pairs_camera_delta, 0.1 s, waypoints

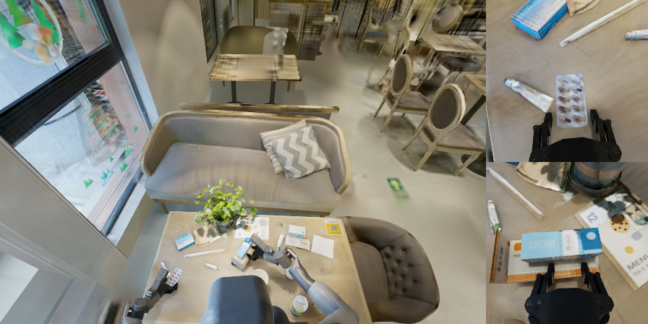R 46 514 1286, -58 17 80, 59 -59 55, 45. L -395 659 1224, 25 4 97, 93 26 -25, 63. Camera 1356, 0 -69 -73

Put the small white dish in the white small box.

R: position x=+1 y=+4 z=+2 rotation rx=-0.4 ry=+0.6 rz=-0.2 grip=-1 | L: position x=+0 y=+0 z=+0 rotation rx=+0.2 ry=+0.2 rz=+0.3 grip=-16
